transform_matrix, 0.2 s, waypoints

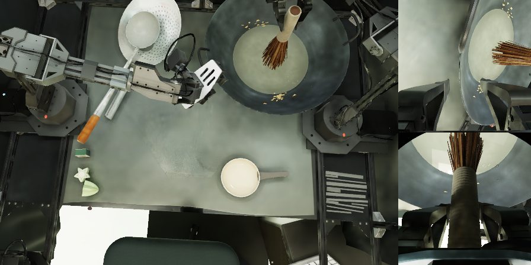R 197 -248 273, -47 -11 -88, 22 -98 0, 33. L 47 -68 184, 42 -48 -77, 51 -58 64, 42. Camera -284 -27 1012, 22 1 -98, 6 -100 1
right matrix: 0.855 0.216 -0.471 0.197 0.188 -0.976 -0.108 -0.248 -0.484 0.003 -0.875 0.273; gripper: 0.033
left matrix: 0.752 0.506 0.422 0.047 0.659 -0.576 -0.484 -0.068 -0.001 0.642 -0.767 0.184; gripper: 0.042

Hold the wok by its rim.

right matrix: 0.856 0.217 -0.470 0.198 0.192 -0.976 -0.102 -0.246 -0.481 -0.003 -0.877 0.272; gripper: 0.000
left matrix: 0.756 0.506 0.416 0.048 0.655 -0.577 -0.488 -0.068 -0.006 0.641 -0.767 0.184
